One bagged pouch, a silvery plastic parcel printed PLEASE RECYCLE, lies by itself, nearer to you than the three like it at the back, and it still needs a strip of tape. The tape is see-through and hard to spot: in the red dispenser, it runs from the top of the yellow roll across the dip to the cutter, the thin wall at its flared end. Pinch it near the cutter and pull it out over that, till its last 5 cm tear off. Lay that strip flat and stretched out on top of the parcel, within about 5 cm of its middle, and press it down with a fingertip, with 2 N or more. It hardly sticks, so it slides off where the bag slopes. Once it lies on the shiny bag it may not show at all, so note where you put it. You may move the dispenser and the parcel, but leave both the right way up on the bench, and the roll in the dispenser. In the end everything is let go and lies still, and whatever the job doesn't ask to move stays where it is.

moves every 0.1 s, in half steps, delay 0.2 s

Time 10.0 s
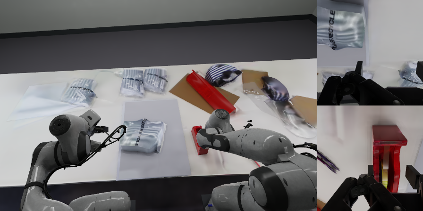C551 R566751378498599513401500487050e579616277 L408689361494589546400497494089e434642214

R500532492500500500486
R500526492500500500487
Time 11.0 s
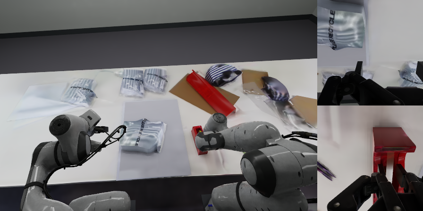C551 R566760378498599513401500487026e578616288 L408689361494589546400497494089e434642214

R501502490
R501502490
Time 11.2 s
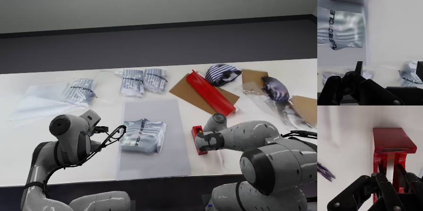C551 R566760378498599513401500487026e577616288 L408689361494589546400497494089e434642214

R501502490
R501500490
R500500492
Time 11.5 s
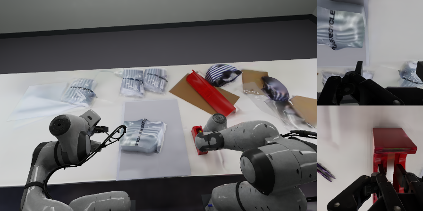C551 R566761378498599513401500487026e577616288 L408689361494589546400497494089e434642214

R500498494
R500496496
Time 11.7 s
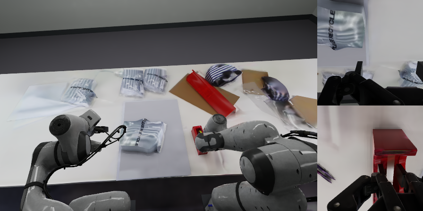C551 R566761377498599513401500487026e577616288 L408689361494589546400497494089e434642214

R500494498
R500494500
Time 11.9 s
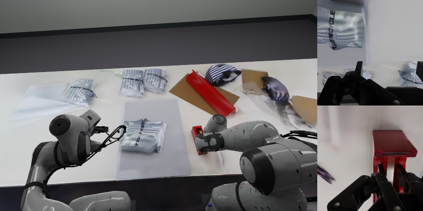C551 R566761377498599513401500487026e577616288 L408689361494589546400497494089e434642214

R500494500
hold
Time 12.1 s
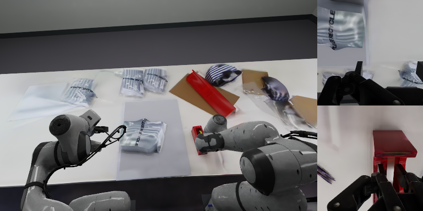C551 R566761377498599513401500487026e577616288 L408689361494589546400497494089e434642214

hold
hold
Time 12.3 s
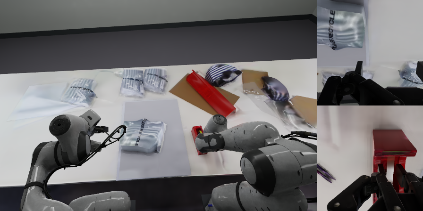C551 R566760377498599513401500487026e578616287 L408689361494589546400497494089e434642214

hold
hold
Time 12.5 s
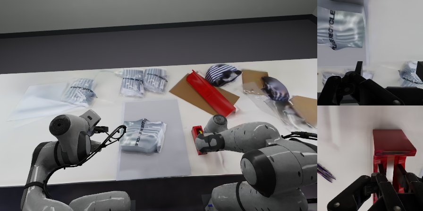C551 R566760377498599514401500487026e578616287 L408689361494589546400497494089e434642214

hold
R500502498498500500474
R500502498498500500474
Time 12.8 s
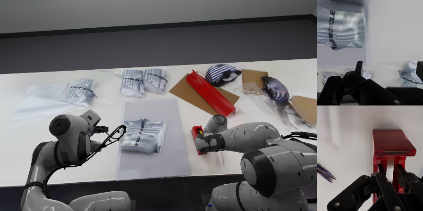C551 R566760377498599514401500487026e578616287 L408689361494589546400497494089e434642214

R500502498498500500477
R500500500498500500486
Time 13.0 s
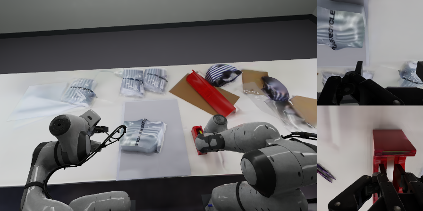C551 R566760377498599513401500487014e578616287 L408689361494589546400497494089e434642214

R500500500500500500492
R500500500500500500492
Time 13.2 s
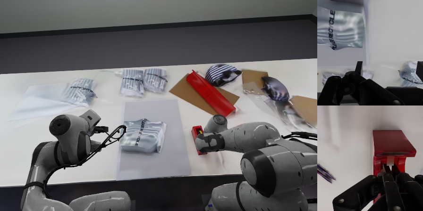C551 R567761377498599513401500487008e578616287 L408689361494589546400497494089e434642214

R500500500500500500492
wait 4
R500492500490500497492
R500484500480500497492
R500476498470500494492
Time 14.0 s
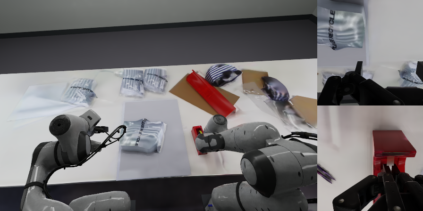C551 R567761376498599512401500487008e578616287 L408689361494589546400497494089e434642214

R500468500464500494492
R502472494460500494492
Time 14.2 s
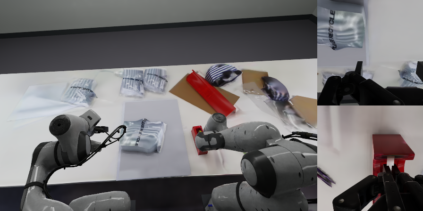C551 R567759374499600504401500487008e578616287 L408689361494589546400497494089e434642214

R505478488458500494492
R507490480458500494492
